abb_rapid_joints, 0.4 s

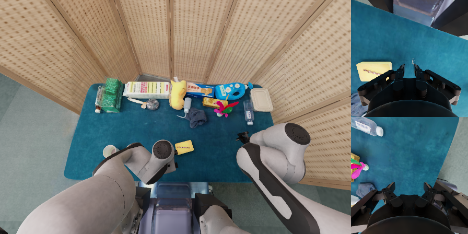R joints 4 -18 -18 -156 -9 139 18, 376 -342 171, 0 0 -100, -94 -34 0, 85. L joints -14 1 -18 -162 2 162 80, 307 58 54, 0 1 -100, -36 93 1, 27. Camera 253 2 853, 37 3 -93, 9 -100 0
T_ROB_R: MoveAbsJ [3.9,-17.7,-18.3,-156.2,-8.8,139.0,17.8], vmax, fine, tool0;
T_ROB_R: g_MoveTo 84.8;
T_ROB_L: MoveAbsJ [-14.1,0.7,-18.0,-162.5,2.4,162.5,79.5], vmax, fine, tool0;
T_ROB_L: g_MoveTo 27.1;

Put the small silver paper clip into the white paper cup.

T_ROB_R: g_MoveTo 84.9;
T_ROB_L: MoveAbsJ [-13.4,1.8,-17.2,-165.0,2.6,166.6,86.3], vmax, fine, tool0;
T_ROB_L: g_MoveTo 27.2;
